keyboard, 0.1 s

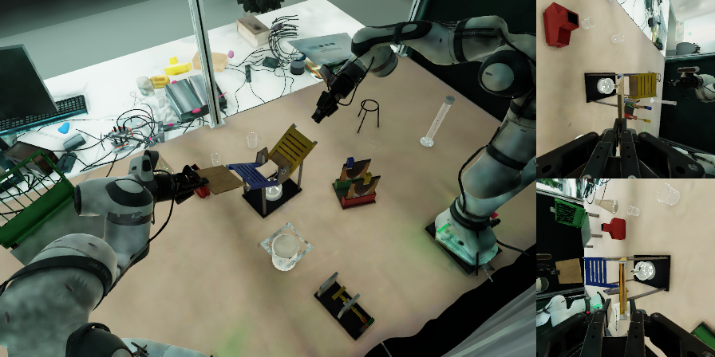R 178 862 928, -64 57 -52, 44 82 37, 29. L -197 806 593, 65 54 53, 42 -84 34, 6. Camera 1154, 0 80 60, 100 0 0

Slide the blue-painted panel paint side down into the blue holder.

L> d1 s1 x6
